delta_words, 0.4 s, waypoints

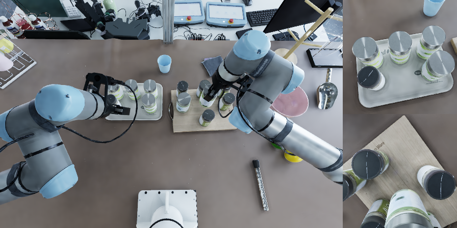R 178 621 326, -11 99 7, -57 0 -82, 65. L -215 593 237, 5 94 33, 98 1 -17, 88. Camera 814, 1 94 34, 100 -1 0

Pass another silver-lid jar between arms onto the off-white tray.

R left 94 up 68 away 5 ccw 48 close 41 L right 36 down 3 away 5 tipaway 15 tipright 3 open 1
